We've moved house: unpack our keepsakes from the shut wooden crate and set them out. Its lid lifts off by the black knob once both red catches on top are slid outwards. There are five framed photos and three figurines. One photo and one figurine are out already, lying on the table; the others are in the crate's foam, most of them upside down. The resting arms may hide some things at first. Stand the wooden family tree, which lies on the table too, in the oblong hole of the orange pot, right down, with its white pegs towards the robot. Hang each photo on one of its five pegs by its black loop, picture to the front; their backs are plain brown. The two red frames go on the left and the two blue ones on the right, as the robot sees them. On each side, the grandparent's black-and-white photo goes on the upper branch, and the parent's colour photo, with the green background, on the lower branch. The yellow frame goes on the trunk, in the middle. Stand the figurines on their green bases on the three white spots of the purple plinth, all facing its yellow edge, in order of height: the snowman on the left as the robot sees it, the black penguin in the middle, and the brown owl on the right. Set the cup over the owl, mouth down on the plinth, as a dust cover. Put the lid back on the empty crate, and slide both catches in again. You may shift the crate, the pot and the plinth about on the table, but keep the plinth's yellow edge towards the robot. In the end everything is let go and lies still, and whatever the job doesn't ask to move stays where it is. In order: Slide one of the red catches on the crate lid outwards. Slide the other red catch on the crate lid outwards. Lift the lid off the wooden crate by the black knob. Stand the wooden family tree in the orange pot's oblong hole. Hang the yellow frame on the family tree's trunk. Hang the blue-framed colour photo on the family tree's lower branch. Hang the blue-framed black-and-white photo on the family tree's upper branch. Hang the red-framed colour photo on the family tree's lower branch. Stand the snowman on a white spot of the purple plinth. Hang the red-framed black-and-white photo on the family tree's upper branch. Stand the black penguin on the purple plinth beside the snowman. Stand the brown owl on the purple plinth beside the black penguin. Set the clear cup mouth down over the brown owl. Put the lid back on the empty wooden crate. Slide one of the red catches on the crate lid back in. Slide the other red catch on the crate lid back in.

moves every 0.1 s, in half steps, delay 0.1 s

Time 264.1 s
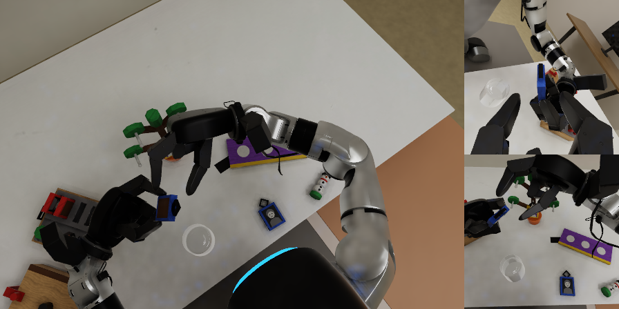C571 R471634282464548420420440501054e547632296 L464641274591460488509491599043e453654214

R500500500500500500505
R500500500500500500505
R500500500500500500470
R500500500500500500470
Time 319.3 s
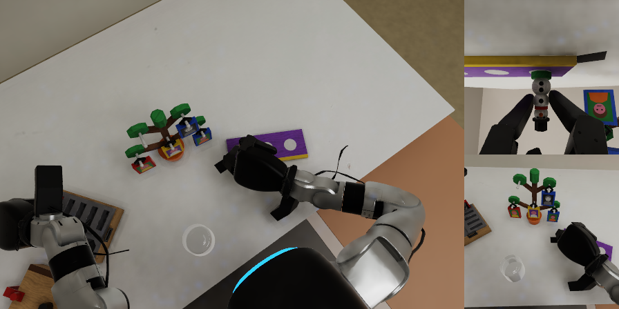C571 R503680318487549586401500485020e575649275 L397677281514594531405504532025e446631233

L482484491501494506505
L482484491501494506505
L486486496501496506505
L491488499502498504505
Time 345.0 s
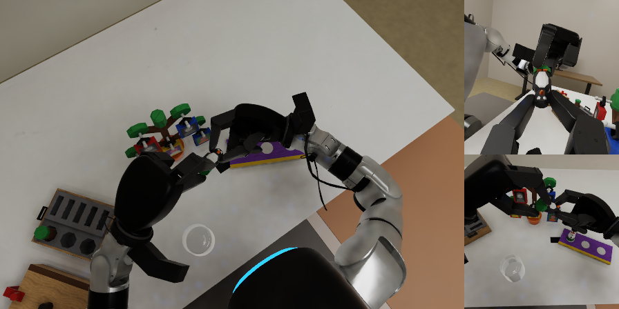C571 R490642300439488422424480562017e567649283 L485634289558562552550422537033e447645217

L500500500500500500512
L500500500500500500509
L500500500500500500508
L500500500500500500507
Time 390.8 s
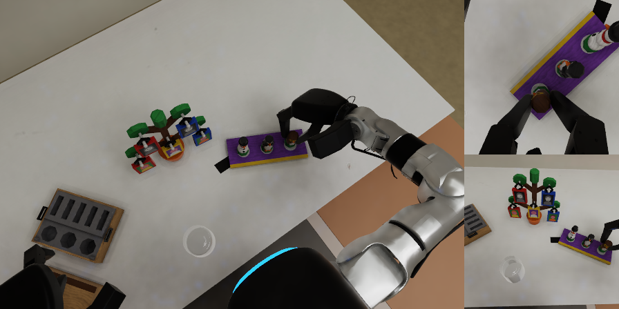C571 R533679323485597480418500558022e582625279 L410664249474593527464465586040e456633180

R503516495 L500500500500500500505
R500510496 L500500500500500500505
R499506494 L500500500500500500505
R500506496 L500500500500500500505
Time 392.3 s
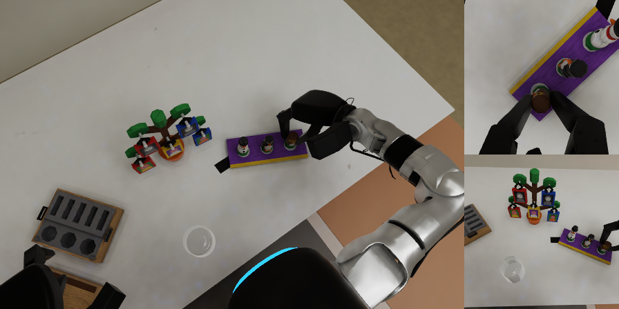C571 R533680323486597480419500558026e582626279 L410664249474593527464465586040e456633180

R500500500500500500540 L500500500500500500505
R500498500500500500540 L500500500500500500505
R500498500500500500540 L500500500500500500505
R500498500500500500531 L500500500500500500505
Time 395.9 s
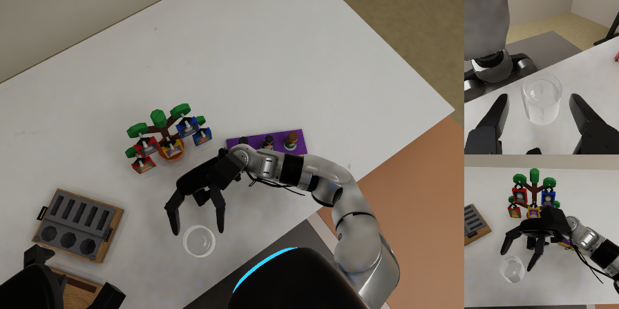C571 R477673267505549413400499494080e545650288 L410664249474593527464465586040e456633180

R498496489502496501505 L500500500500500500505
R498496489502496501505 L500500500500500500505
R498498492502496501505 L500500500500500500505
R499498494502498501505 L500500500500500500505
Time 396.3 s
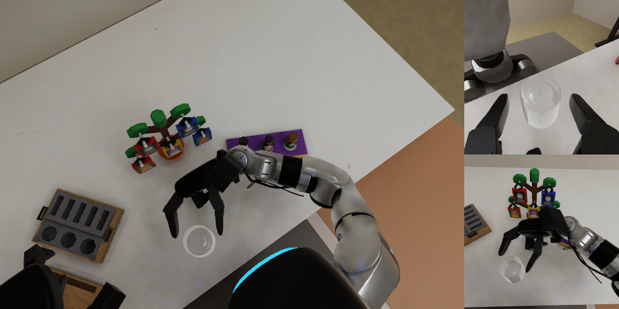C571 R477673266506549413400499493080e545650287 L410664249474593527464465586040e456633180

R499498497500498500505 L500500500500500500505
R499500497500498500505 L500500500500500500505
R500500500500500500505 L500500500500500500505
R500502500500500500505 L500500500500500500505
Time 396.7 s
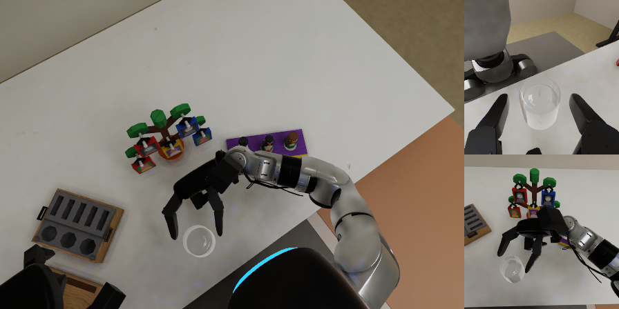C571 R477673266507550413400499492080e544651287 L410664249474593527464465586040e456633180

R502500501500500500505 L500500500500500500505
R502500501500500500505 L500500500500500500505
R501506491500500500505 L500500500500500500505
R501510487500500500505 L500500500500500500505
R502510482500500500505 L500500500500500500505
R502508482500500500505 L500500500500500500505
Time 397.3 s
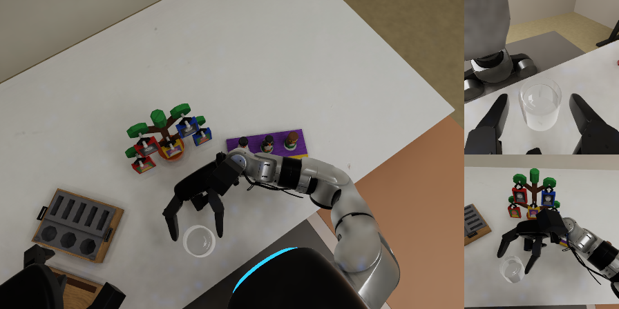C571 R477674264506550414400499492080e545651287 L410664249474593527464465586040e456633180

R500508481500500500505 L500500500500500500505
R500510481500500500505 L500500500500500500505
R502510482500500500505 L500500500500500500505
R501506487500500500505 L500500500500500500505
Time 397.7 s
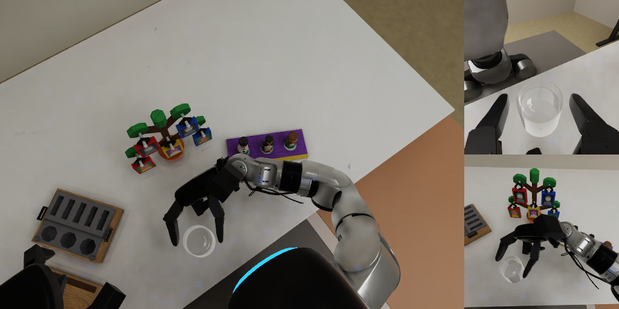C571 R477675262506550414400499492080e545652286 L410664249474593527464465586040e456633180

R501502491498500499505 L500500500500500500505
R500502496498500499505 L500500500500500500505
R500502496498500499505 L500500500500500500505
R500502496499498502505 L500500500500500500505
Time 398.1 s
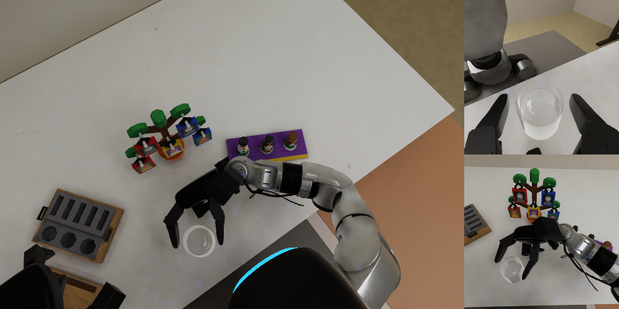C571 R478676261506550414400499492080e546652286 L410664249474593527464465586040e456633180

R500502496500500500505 L500500500500500500505
R499500497500500500505 L500500500500500500505
R501500498500500500505 L500500500500500500505
R500500500500500500505 L500500500500500500505
R500500500500500500505 L500500500500500500505
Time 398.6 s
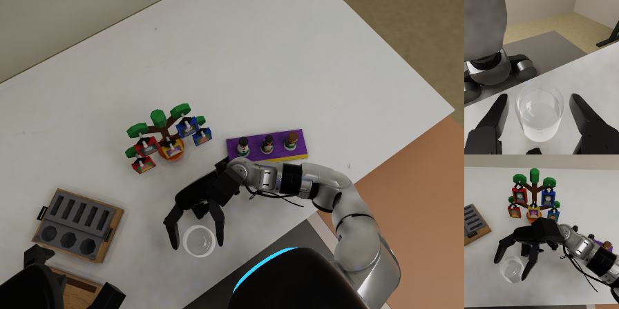C571 R477676261506550413400499492080e546653285 L410664249474593527464465586040e456633180

R500500500500500500505 L500500500500500500505
R500500500500500500473 L500500500500500500490
R500500500500500500473 L500500500500500500490
R500500500500500500481 L500500500500500500495
hold
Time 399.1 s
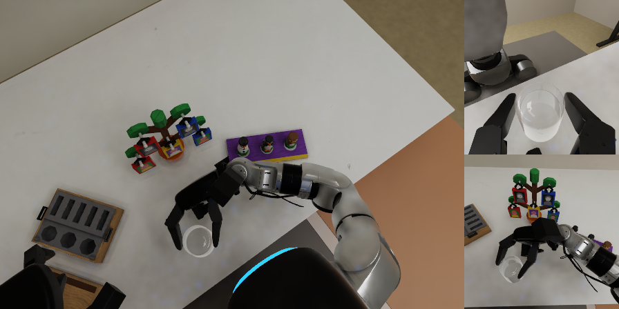C571 R477676261506550413400499492063e546653285 L410664249474593527464465586035e456632180

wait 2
R500500500500500500507
R502480501 L486502465479496496500
R502458504 L475506432460490491500
R511450512500504500500 L466500415452488491500
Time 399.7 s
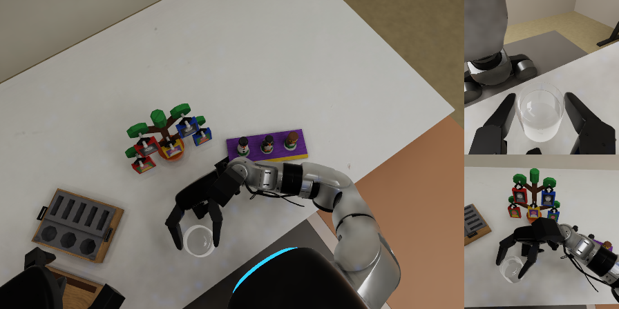C571 R478674261507550414400500492063e547652286 L409666243476596514461478589035e456630179

R517456518499506502500 L463492420456486491500
R545458545499516502500 L470498443468490494500
R566454568498524503500 L477508462481492497500
R585446587498532503500 L482530477492496497500
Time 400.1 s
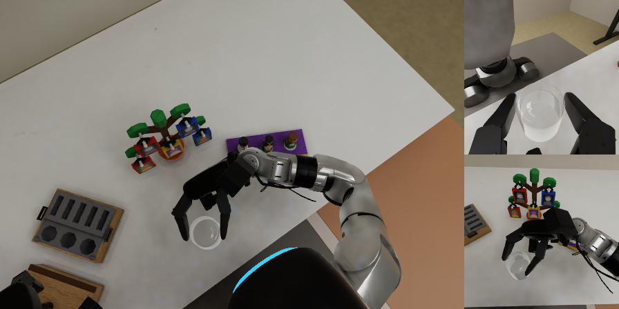C571 R488667271497550414400502504063e558646287 L405667232481598491456499590035e455625179

R587438591498534506500 L483550482
R590438597500538507500 L489542488
R588438603502540508500 L494522491
R587442610502544508500 L497506493
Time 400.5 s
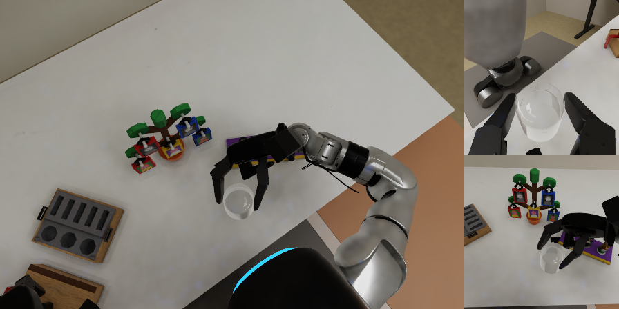C571 R503661285481550415403503524063e572639284 L403672230482598490456501590035e454625180

R588446615504548509500 L497500498
R589452621504552509500 L497500498
R591454626505556508500 L497500498
R588464627506562506500
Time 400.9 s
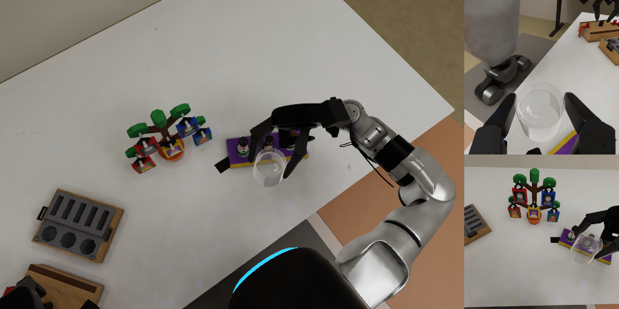C571 R521655306452549427417502555063e581632279 L403672230482598490456501590035e454625180

R584476625505566503500e513494487
R561486593505552503500e505504492
R543496567506538502500
R526516538503522499500
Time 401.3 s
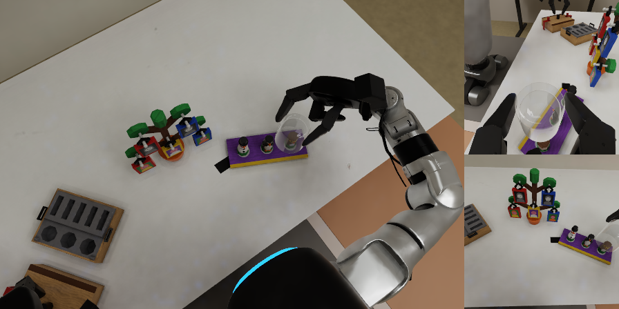C571 R530653319435549442433500575063e582632278 L403672230482598490456501590035e454625180

R516530524503512499500
R510522514503506499500
R511512509
R509500508
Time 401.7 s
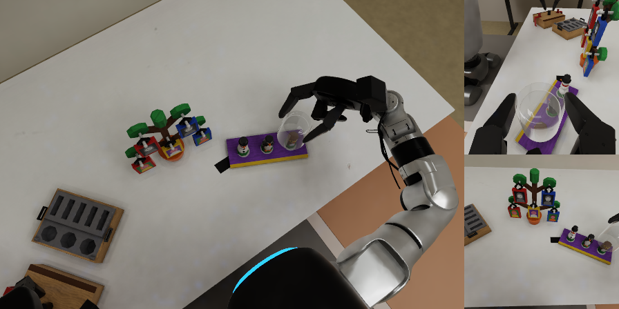C571 R531657321433549445436499577063e582634278 L403672230482598490456501590035e454625180

R509498508
R507498507
R507498507
R506496506
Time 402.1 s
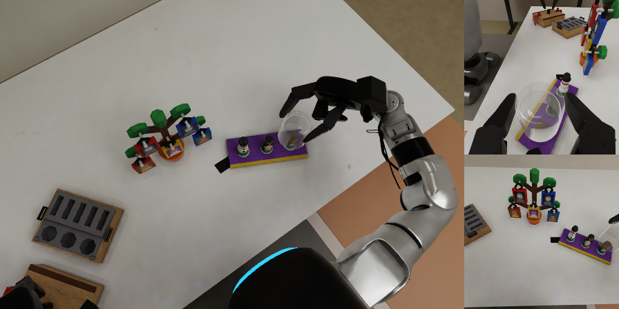C571 R531658322432549445437499577063e582634278 L403672230482598490456501590035e454625180

R505496503
R503496502
hold
hold
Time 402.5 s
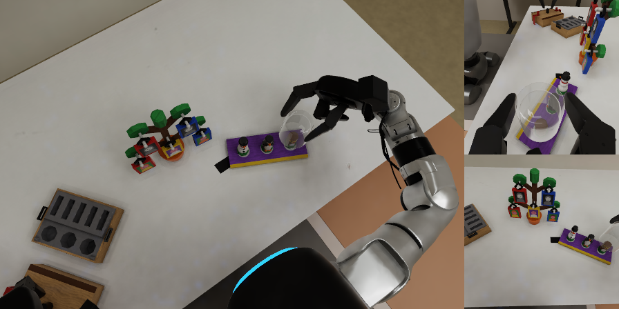C571 R532658322432550446437499578063e582634277 L403672230482598490456501590035e454625180

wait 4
R501516498 L498506499
R501532498 L497512498499498502500
R501546498 L496514495
R501552498 L497514493
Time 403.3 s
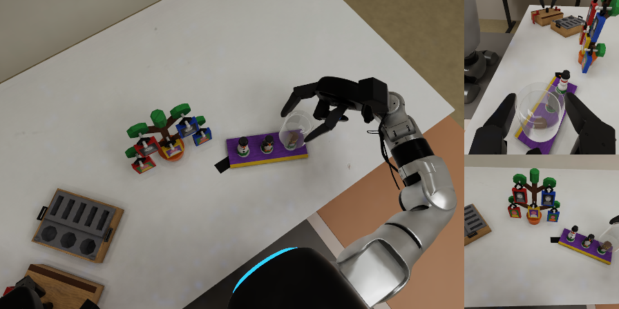C571 R532661322431549447438498578063e581636277 L403674230482598490455500589035e454625180

R499536497 L498508496
R499534497 L497510498
R498534496 L498510499
R498534496 L498512496
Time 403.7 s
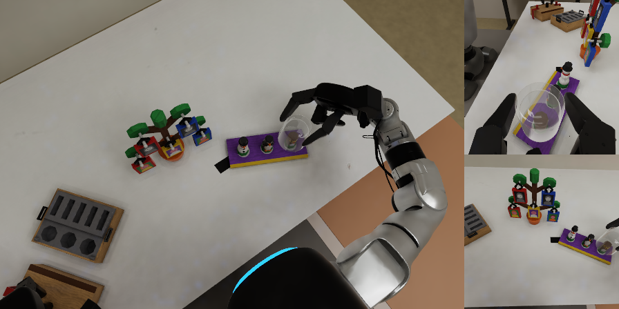C571 R532667323431549447438498578063e580639278 L402675230481598490454500589035e454626181

R498524496 L499508497
R498522496 L501508498
R498522496 L500508500
R496524495 L500508500
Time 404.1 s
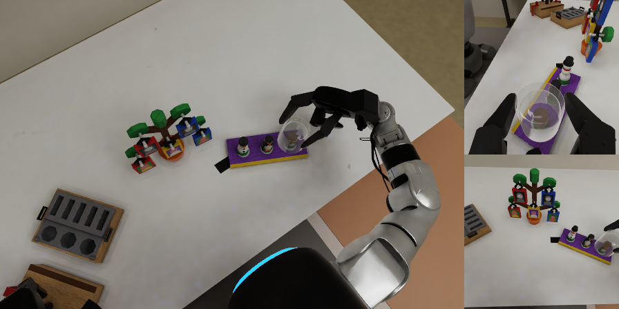C571 R532669323431550447438498578063e579641278 L402677229481598490454500589035e454626181

R496524495 L499510497
R496524495 L499510497
R497520493 L498508499
R497514493 L500504500
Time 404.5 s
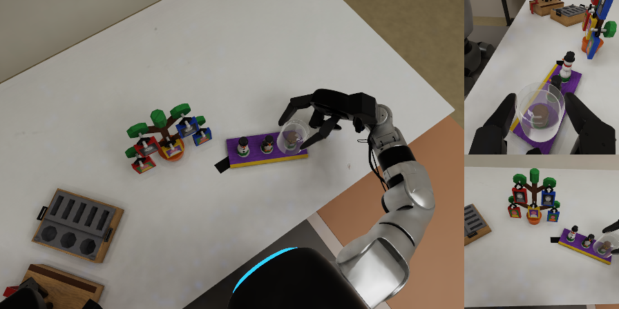C571 R532672323431550447438498579063e578643278 L402678229481598490454500589035e453627181

R496510495
R496510495
R494508494
R495506492
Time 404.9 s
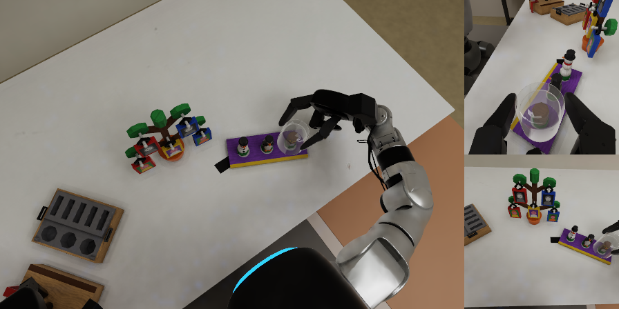C571 R533673323431550447438498578063e577643278 L402678229481598490454501589035e453627181

R496504495
R498504496
hold
hold
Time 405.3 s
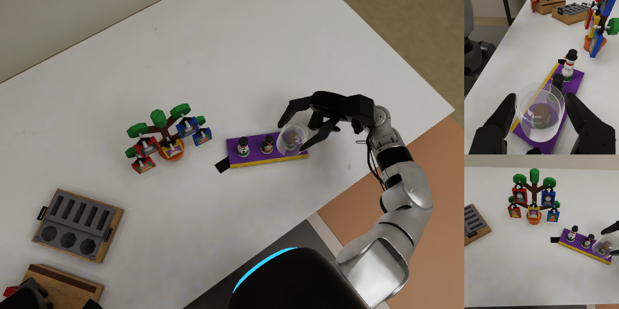C571 R532673322432550446437499578063e577643278 L402678229481598490454501589035e453627181

hold
R498500499501500498529 L501500498498500499476
R498500499501500498529 L501500498498500499476
R500502500499500497520 L500500500500500500486
R502500504500502500514
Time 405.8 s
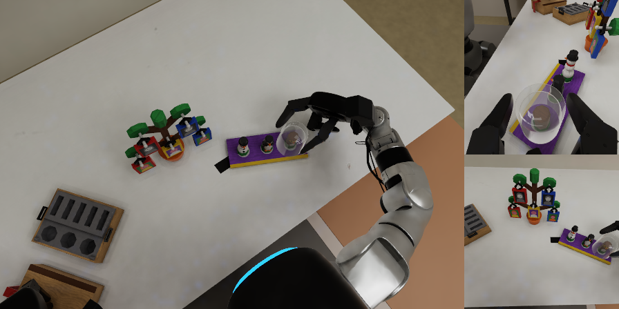C571 R532673322432550446437499578076e577643278 L402678229481598489454501589017e453627181

R503500502500502500510
R502498501500500500508
R502498501500500500507 L499500502501500498505
R500498500500500500506
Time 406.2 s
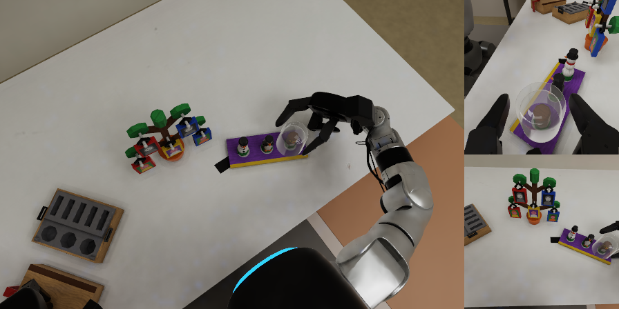C571 R532674322432550446437499578080e577643278 L402678229482598489455501589017e453627181

R502498501500500500506
R520484517500500500506 L499476502
R537470531500500500506 L499454502
R543466532500502500505 L490444515
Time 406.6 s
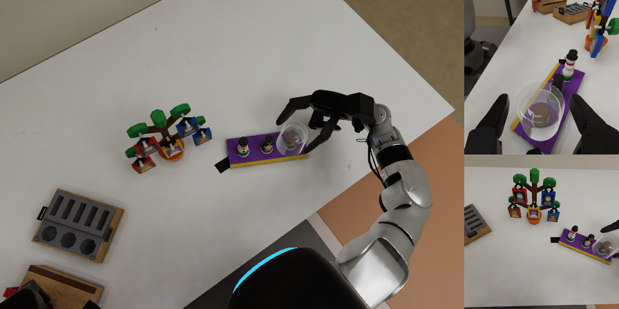C571 R534671325433550445436499577080e576642280 L402677227483598486454504588017e453625182

R540472523498502499505 L487444535505500503500
R526474512499502497505 L480454551503498502500
R516472505499500497505 L474462559502492501500
R506468499498498499505 L470470562499492497500
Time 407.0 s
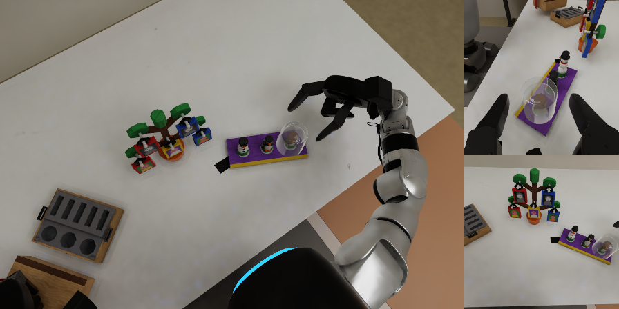C571 R540665328432551447438499578080e574639283 L399666239480597491456499590017e450623186

R498460499499498502505 L476488549494488494500
R498454499499500502505 L485506543489488491500
R496450500499500502505 L489508547486492496500
R496464500499500502505 L488502530488494500500
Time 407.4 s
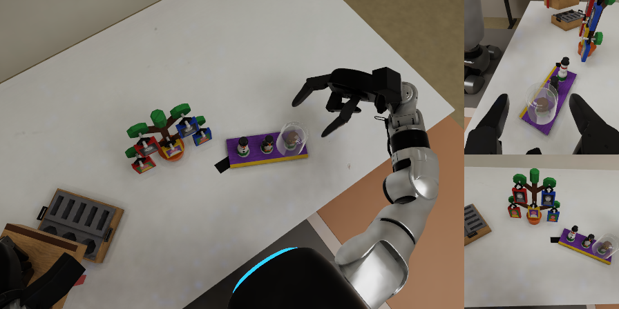C571 R540658328433551446437499578080e577636283 L397662252484598492453500588017e445625196

R496482500499500502505 L495494535491496504500
R497494501500500500505 L504486550495498504500
R499496502500500500505 L507480564
R502498501500500500505 L516480557499500509500
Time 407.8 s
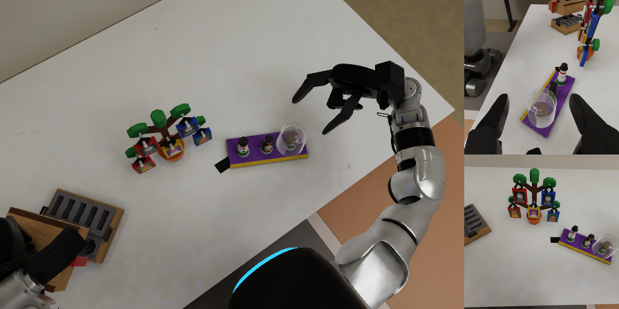C571 R539655328432550446437499578080e577634282 L398660262484598489452502588017e443630205

R502498501500500500505 L525478554500500512500
R502500501500500500505 L522480540501502510500
R500500500500500500505 L529480533502504511500
R500500500500500500505 L534482524504504512500
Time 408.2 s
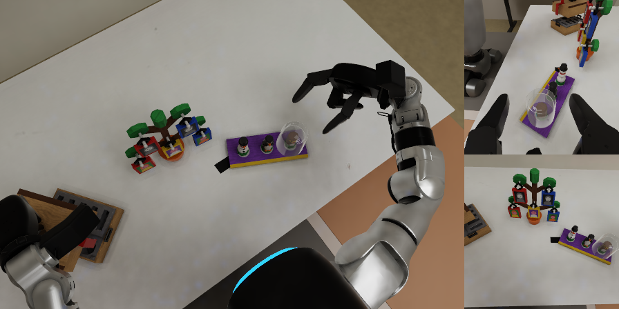C571 R539655328432550446437499578080e577634282 L401659267481597488452501588017e442631209

R500502500500500500505 L539482527504504512500
R500500500500500500505 L534488521505504510500
R500500500500500500505 L527496517504504509500
R500500500500500500505 L518492513505504508500
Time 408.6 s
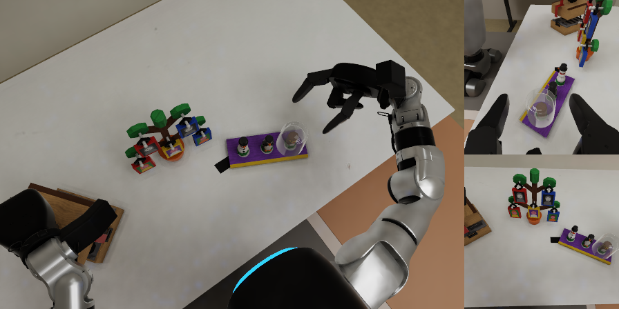C571 R539655328432550446437499578080e577634283 L407659270477597489453499588017e443633210

R500500500500500500505 L509496513505502508500
R500500500500500500505 L504502509504500505500
R500500500500500500505 L502504508504502505500
R500500500500500500505 L499504509503502507500
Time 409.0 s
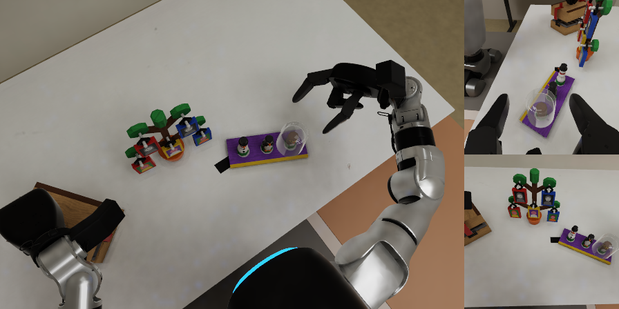C571 R539655328432550446437499578080e577634283 L409661270477597490453498588017e443634210

R500500500500500500505 L501504510503502507500
R500500500500500500505 L501500510503502507500
R500500500500500500505 L498496506504502505500
R500500500500500500505 L497492508504502505500
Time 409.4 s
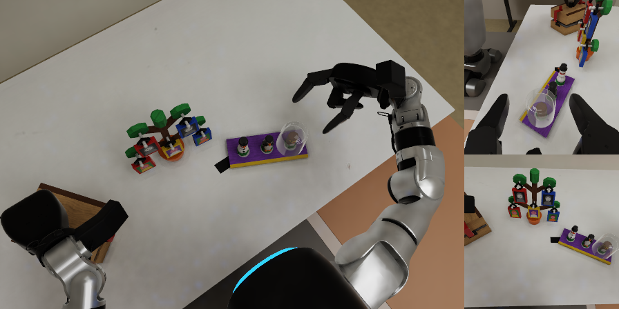C571 R539655328432550446437499578080e577634283 L409664270476597490454498589017e443635210

R500500500500500500505 L499488509504502505500
R500500500500500500505 L499486509504502505500
R500500500500500500505 L499486509504502505500
R500500500500500500505 L499486509
R500500500500500500505 L499486509
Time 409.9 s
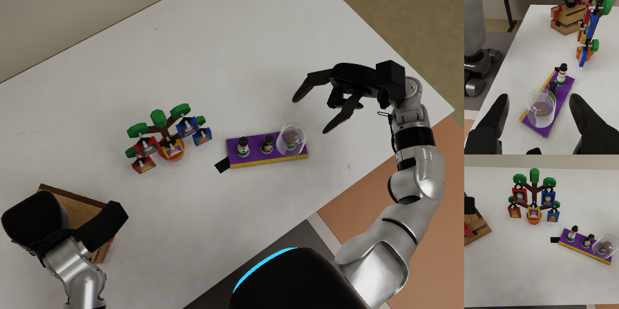C571 R539655328432550446437499578080e577634283 L409664271475596490454497589017e443635210

R500500500500500500505 L500490507
R500500500500500500505 L501494506
R500500500500500500505 L501496503
R500500500500500500505
